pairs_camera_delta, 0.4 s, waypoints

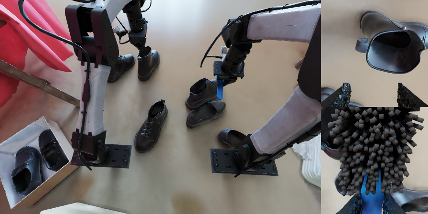R 252 -99 594, 4 47 88, 99 13 -11, 22. L -89 -293 669, 6 38 92, 5 -93 38, 50. Camera 705, -4 -46 -89

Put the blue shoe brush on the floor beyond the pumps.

R: position x=+173 y=-2 z=+5 rotation rx=+1.0 ry=-3.4 rz=-8.2 grip=-22 | L: position x=-1 y=+0 z=+0 rotation rx=+0.5 ry=+0.0 rz=-0.1 grip=+1
